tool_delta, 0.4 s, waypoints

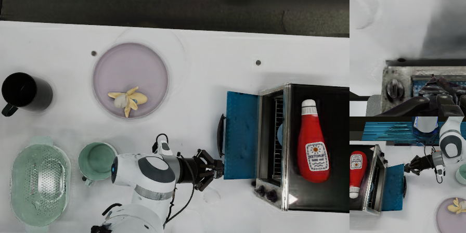R 208 967 -122, 84 54 -5, 5 0 100, 0. Camera 1054, 4 100 5, 100 -4 0

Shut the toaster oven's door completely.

R414503504500500500500
